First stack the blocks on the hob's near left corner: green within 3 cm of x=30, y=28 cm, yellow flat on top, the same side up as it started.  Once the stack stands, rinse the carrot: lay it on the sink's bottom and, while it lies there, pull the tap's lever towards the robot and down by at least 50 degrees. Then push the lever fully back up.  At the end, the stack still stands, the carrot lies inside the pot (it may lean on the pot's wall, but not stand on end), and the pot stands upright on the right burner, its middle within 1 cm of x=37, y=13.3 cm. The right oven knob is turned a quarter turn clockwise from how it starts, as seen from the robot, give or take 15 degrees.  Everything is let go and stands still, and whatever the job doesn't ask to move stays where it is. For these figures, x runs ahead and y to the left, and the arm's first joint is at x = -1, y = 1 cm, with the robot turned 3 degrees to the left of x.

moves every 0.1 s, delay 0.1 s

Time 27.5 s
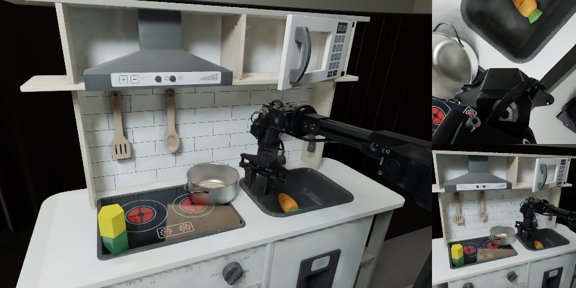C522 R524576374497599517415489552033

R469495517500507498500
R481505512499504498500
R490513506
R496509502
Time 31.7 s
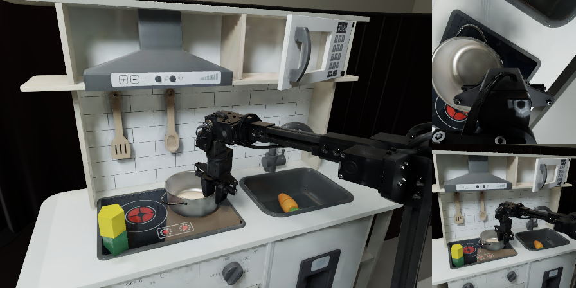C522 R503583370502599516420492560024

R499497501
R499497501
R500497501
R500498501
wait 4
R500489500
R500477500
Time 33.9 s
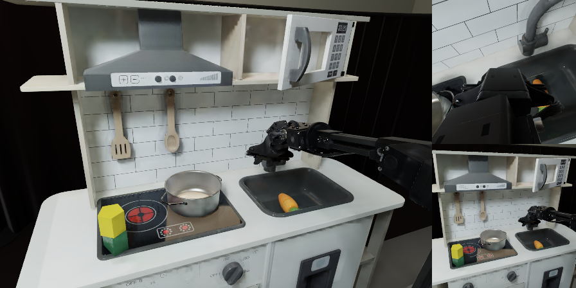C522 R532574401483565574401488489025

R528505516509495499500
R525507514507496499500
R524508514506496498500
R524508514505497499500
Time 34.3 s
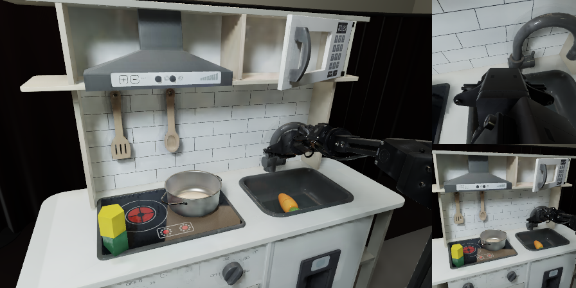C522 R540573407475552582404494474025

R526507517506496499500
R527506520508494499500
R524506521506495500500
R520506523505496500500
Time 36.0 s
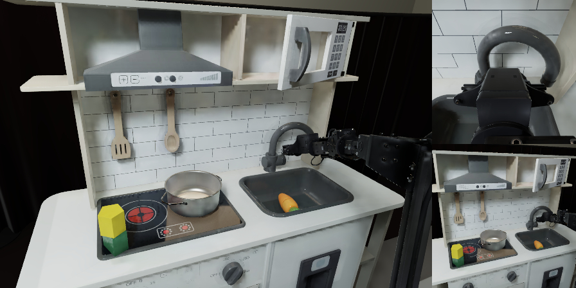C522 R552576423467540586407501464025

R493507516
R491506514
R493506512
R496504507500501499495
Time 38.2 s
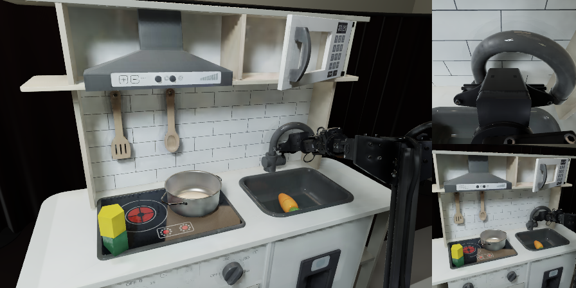C522 R549578430466541585407500463007

R503500494
R505501488
R507505484
R507510482
R506513484
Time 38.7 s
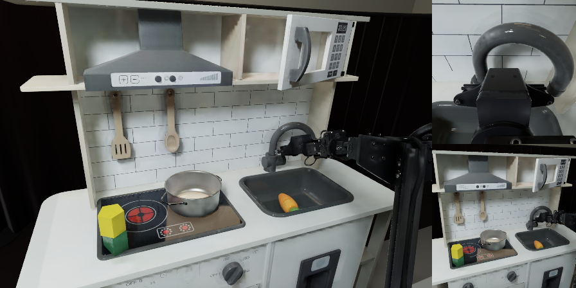C522 R550580427467541585407502463007

R505515486
R504518489
R503521491
R500521493
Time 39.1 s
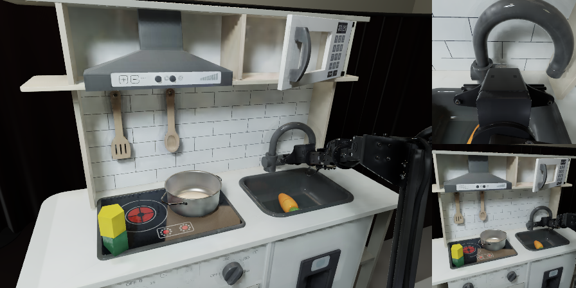C522 R552584423467540586407503463007

R500520494
R499515495
R500513495
R500512496497500501500
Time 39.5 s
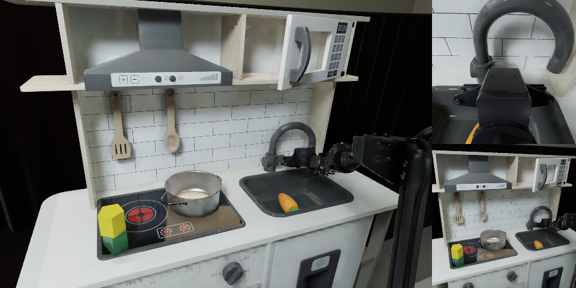C522 R552585423467537587407503464007

R499512496497500501500
R500512495497499500500
R500512495497499500500
R500509497
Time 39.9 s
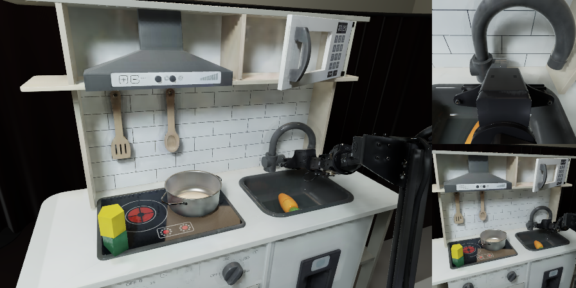C522 R552586423467538587407502464007

R500505498
R500504498
R499503499
R499496499
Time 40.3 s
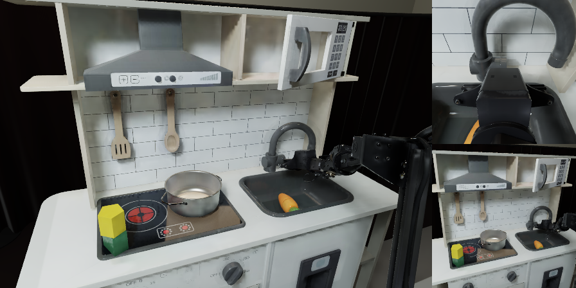C522 R552586422467538586407502464007

R499489499
R500483500
R500477502
R499472507503500500500
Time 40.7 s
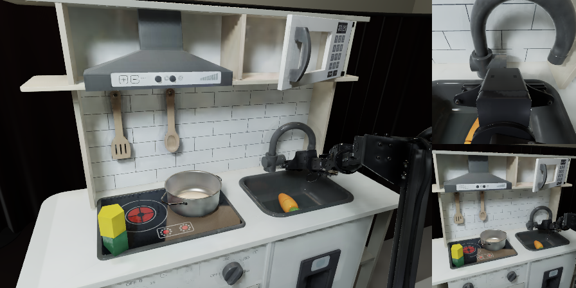C522 R552587421467543584407500463007

R498472511503501500500
R496473514504501500500
R493471519506500500500
R492475523506501500500
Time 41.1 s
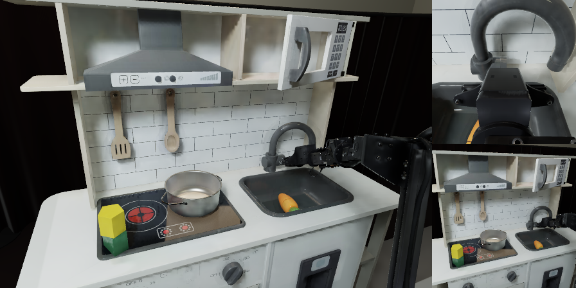C522 R552583423466545582407499463007

R491484522505500500500
R493489519504500500500
R494492517503501500500
R495492511503501500500
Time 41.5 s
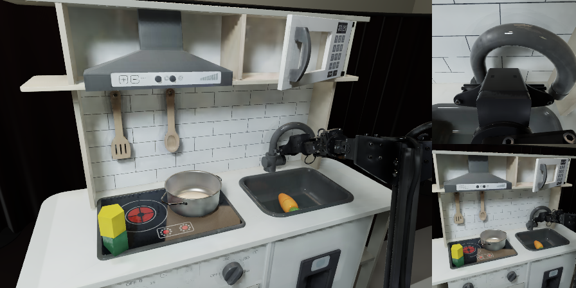C522 R549580430466543584407499463007

R497492508503501500500
R499491506503500500500
R499490506504501499500
R498491506503501500500
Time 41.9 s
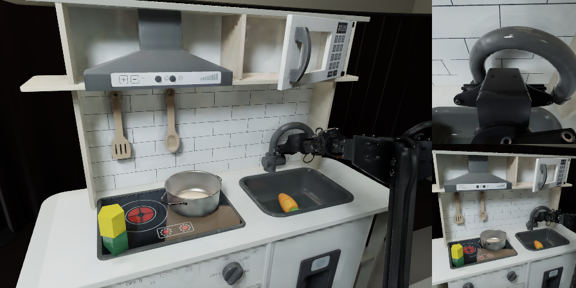C522 R549580431466543584407499463007

R498491506
R499491506504500500500
R499492504503500500500
R499492504
R499493504502500500514
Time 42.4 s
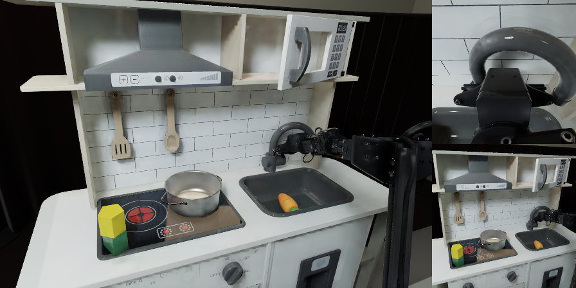C522 R549580431466543584407499463007

R499492504503500500514
R500492502503501500509
R500493501
R499494500
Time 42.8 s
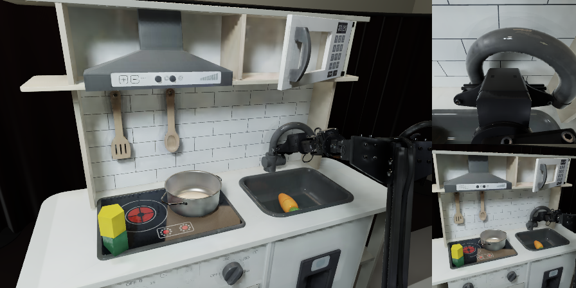C522 R549580432467542584407500463020

R499495500
R500496500
R504498489
R508498478
R511500467492499501509
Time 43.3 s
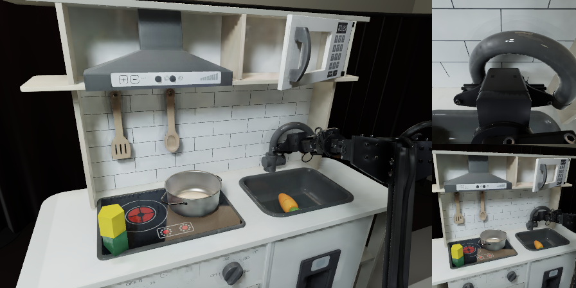C522 R548579430466541585407501463020

R513504460484498501509
R507509457478497499520
R505513458474499497516
R503516459473502494522
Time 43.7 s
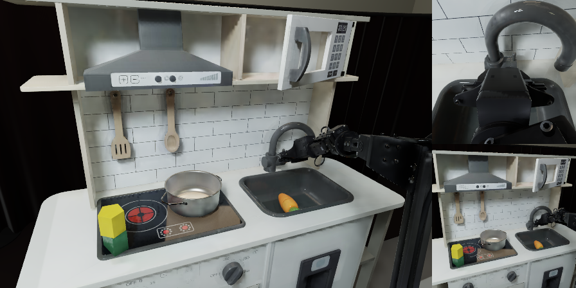C522 R549582415463560571408490461038

R501516461474504491515
R499515463476504488508
R496515466478504487500
R495516476482504488500
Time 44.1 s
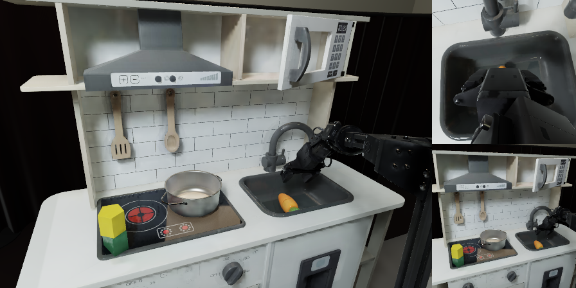C522 R552588401479586546404491473055

R496516487486504489500
R497517494490502492500
R497517499494500496500
R500512500496500498500
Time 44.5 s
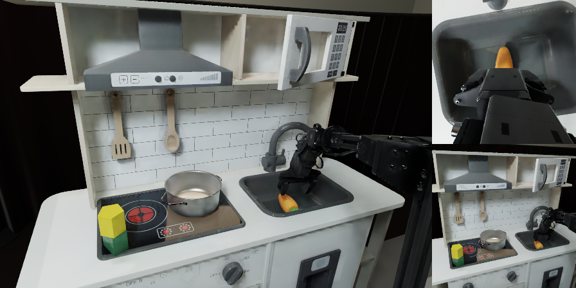C522 R550593396492594533402499478055

R501506499
R502502499
R502502499
R502502499
R502502499
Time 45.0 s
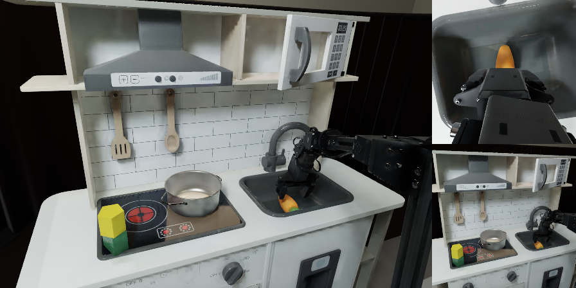C522 R550595396493595531402500478055

hold
hold
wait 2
R500508502
R499514505
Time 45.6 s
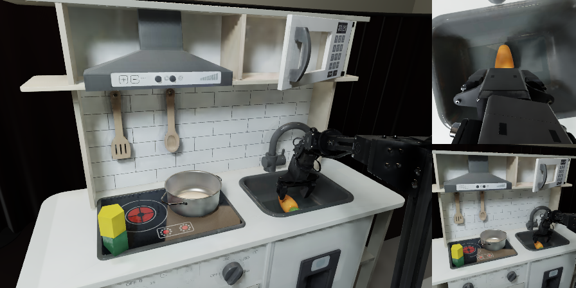C522 R550596396493595530402500478055

R499520506
R499522507
R499519504
R499515503
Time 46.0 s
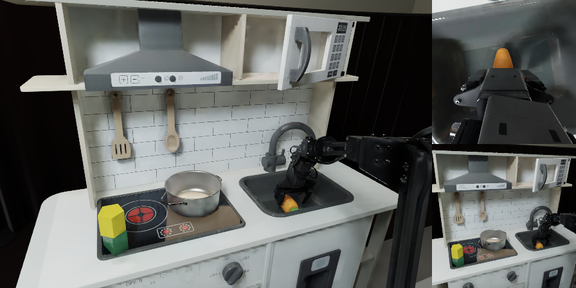C522 R550602399494595531402500479055

R499508502500499500460
R499504500500499500460
R499501500501500500460
R499501500501500500466
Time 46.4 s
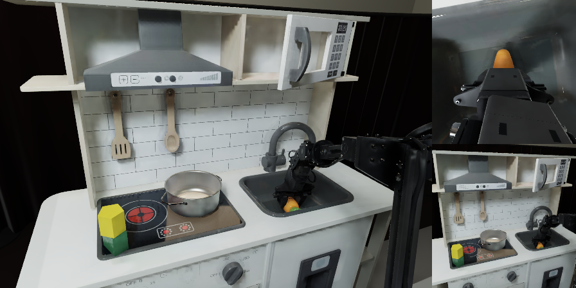C522 R550605399494595530402500479035

R498501500501499500467
R499501499500500500467
hold
hold
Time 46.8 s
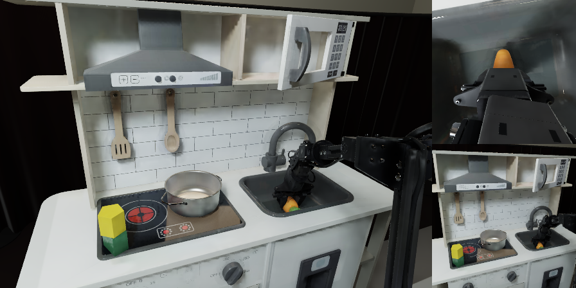C522 R550605400494595531402501478034

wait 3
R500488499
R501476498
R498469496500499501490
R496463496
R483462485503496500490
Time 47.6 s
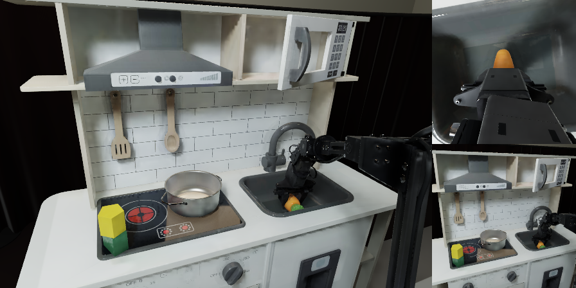C522 R549600397494596527403500478034

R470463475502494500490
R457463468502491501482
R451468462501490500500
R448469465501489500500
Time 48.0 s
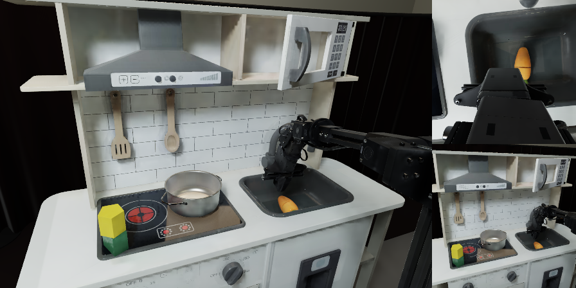C522 R537586388491595529404500471000

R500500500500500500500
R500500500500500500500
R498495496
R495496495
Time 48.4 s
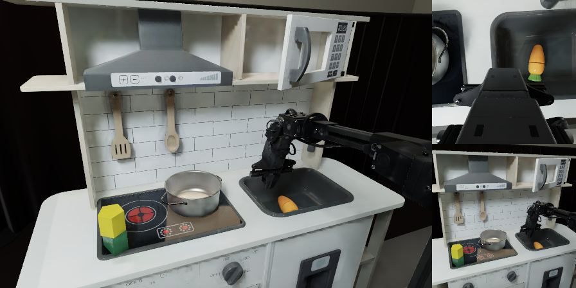C522 R531582384490595530405501467000

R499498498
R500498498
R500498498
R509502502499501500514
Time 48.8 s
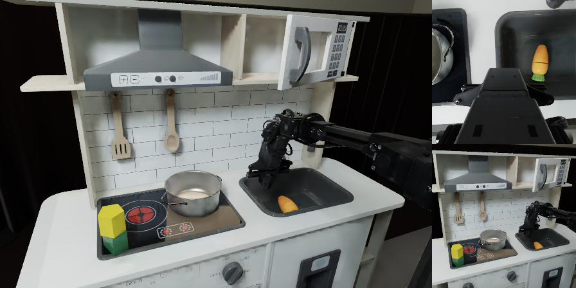C522 R530582383490595529406501466000

R517506507500502500513
R529512513500503500540
R542517519500506500536
R543517518500508501531
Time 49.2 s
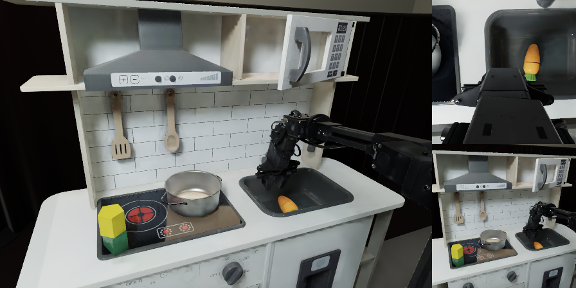C522 R536583386492595530406503467033

R538518516499507501515
R526519513499505500506
R516519511500503500500
R508517507
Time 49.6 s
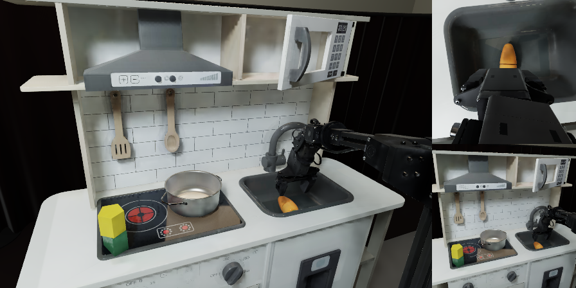C522 R548590391494595531404503473055

R504516505
R502510503
R502505502
R503502502
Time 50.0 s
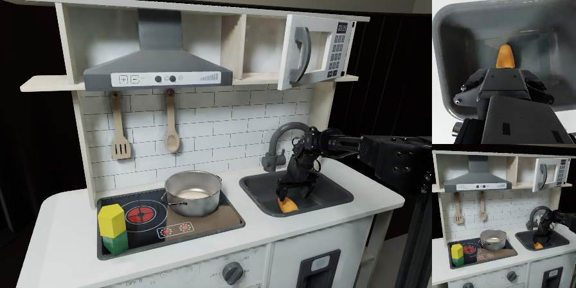C522 R549594392494595530404503473055

R503501502
R502501502
R502501502
R502501502
R502501501
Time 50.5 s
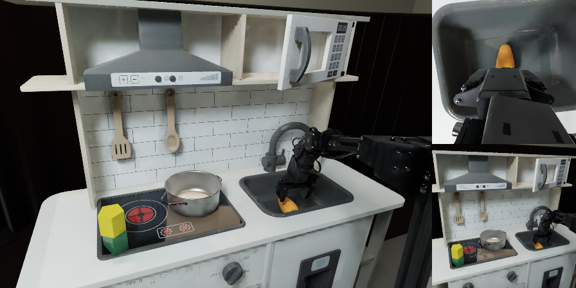C522 R549594393494595530404502473055

hold
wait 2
R499508502
R498516504500501501500
R498522503
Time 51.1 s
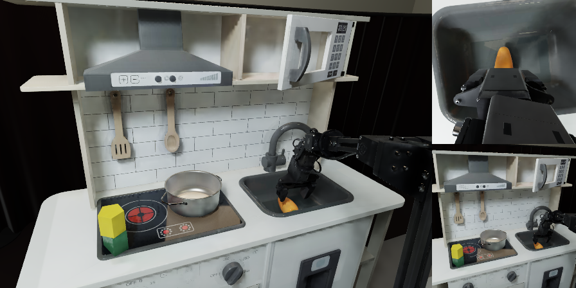C522 R549596394494595532404502474055

R498524504
R498519503
R498516502
R498509500499500500460
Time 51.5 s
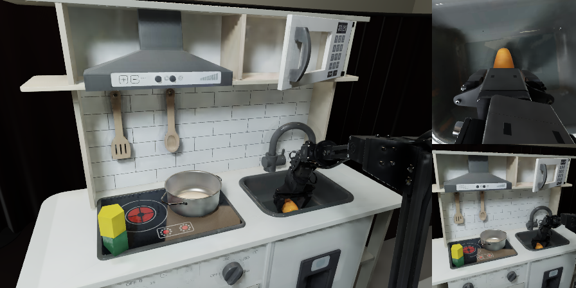C522 R549604396493595531403502475055

R499504499499499500460
R499501499500499500460
R498501499499500500466
R498501499499500500466
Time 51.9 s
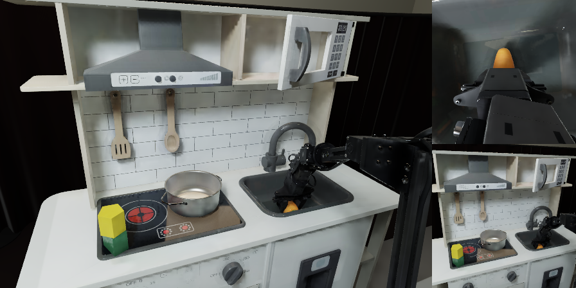C522 R549605396493595531403501474035

R499500499500500500466
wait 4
R500488499
R500477498
R498467497500499500490
R496462497
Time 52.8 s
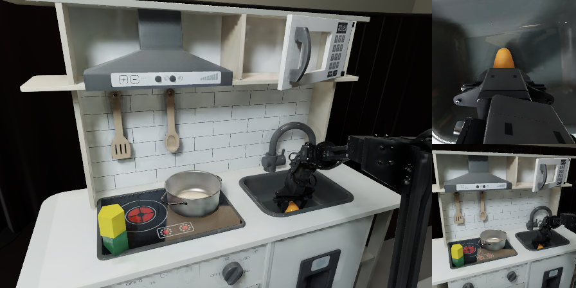C522 R549603394493596527404500474034

R483456489503497500490
R471455479503494500490
R456458473503491500490
R448464469503490500490
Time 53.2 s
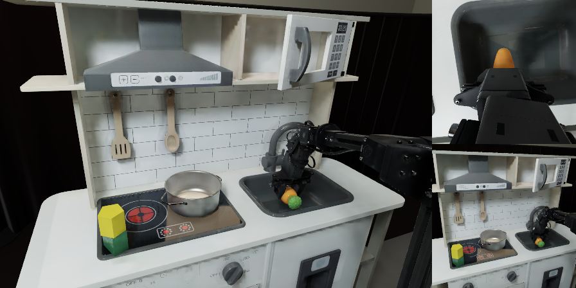C522 R542589388491596526404499471034

R443468473503489500490
R442470476502488501490
R443466487502488501490
R445461496502489500490
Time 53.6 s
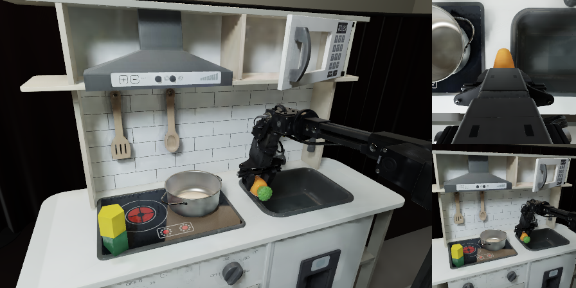C522 R521577378488596526408499460034

R446473501502491500490
R445491502500492499490
R451503501499493499490
R457508501500494499490
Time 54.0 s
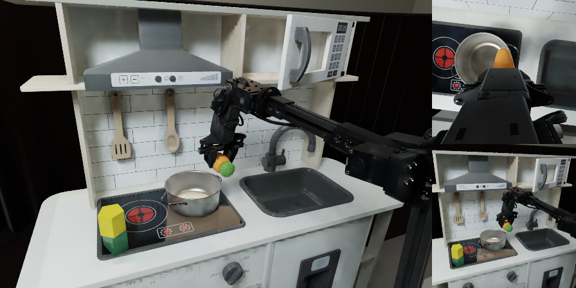C522 R501567379484595527413500450034

R473510500500497499490
R485510499
R494505500
R496500501
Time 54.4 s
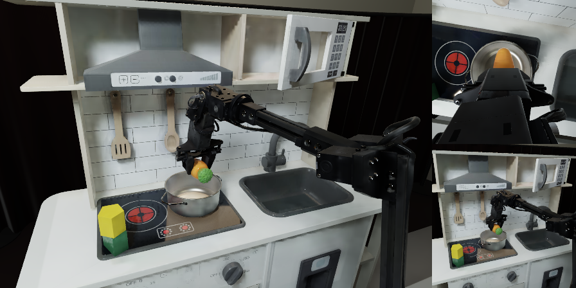C522 R492571379484595525415500447034

R497497501
R498498500
R498498500
R498497500
R498498500
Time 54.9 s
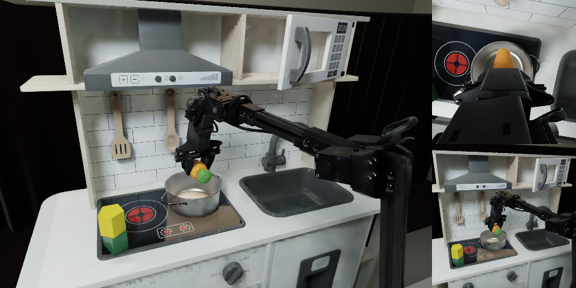C522 R492572379484595525415500447034

R498498500
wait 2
R500507500
R499516500
R500523498
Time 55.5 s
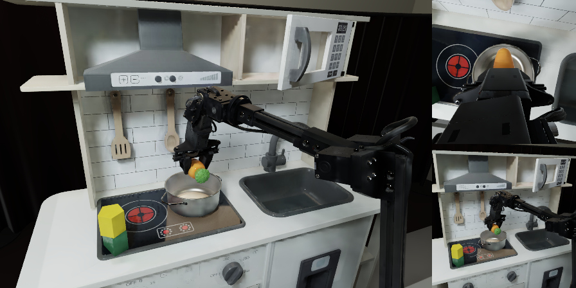C522 R491572380483595528415500447034

R501527497
R501527497
R502526498
R502520498
